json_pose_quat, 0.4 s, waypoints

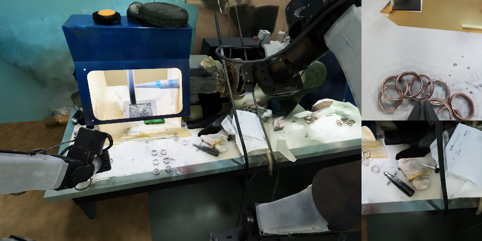R 277 -288 323, 48 2 -88, 1 -100 -1, 98. L 301 187 37, 66 11 -74, 18 -98 2, 2. Camera -84 -3 569, 72 -17 -68, -16 -98 8
{"right": {"position": [0.277, -0.288, 0.323], "rotation": [0.007, -0.969, -0.005, -0.247], "gripper": 0.098}, "left": {"position": [0.301, 0.187, 0.037], "rotation": [0.023, -0.930, -0.087, -0.358], "gripper": 0.002}}

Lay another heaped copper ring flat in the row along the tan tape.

{"right": {"rotation": [0.007, -0.969, -0.005, -0.248]}, "left": {"position": [0.312, 0.083, 0.043], "rotation": [-0.007, -0.922, 0.009, -0.387], "gripper": 0.000}}
